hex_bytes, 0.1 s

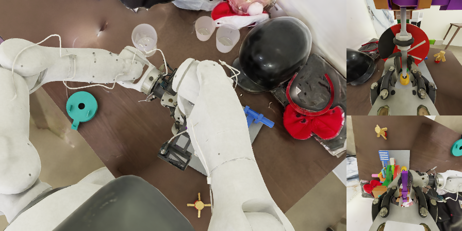R 32 1008 139, -10 96 -25, -87 3 50, 14. L 77 1116 205, 84 -3 -54, -54 0 -84, 14. Camera 1264, 0 98 17, 100 0 0

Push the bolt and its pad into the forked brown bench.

7E47FF7F8800800800FFF800800800800800800FFF
